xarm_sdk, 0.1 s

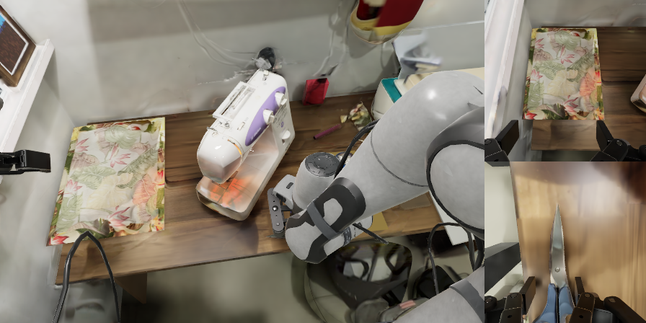R 324 -191 16, 0 1 -100, 100 -4 0, 49. L 353 365 404, 49 0 -87, 2 -100 1, 88. Camera -7 2 867, 58 -6 -81, -12 -99 -1
right.set_servo_cartesian([324.1, -191.0, 15.7, -179.9, -0.4, 87.6])
right.set_gripper_position(469)
left.set_servo_cartesian([352.5, 364.7, 404.4, 179.4, -29.3, 1.6])
left.set_gripper_position(850)

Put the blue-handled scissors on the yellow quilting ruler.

right.set_servo_cartesian([328.3, -190.0, 14.8, -179.9, -0.3, 87.5])
right.set_gripper_position(466)
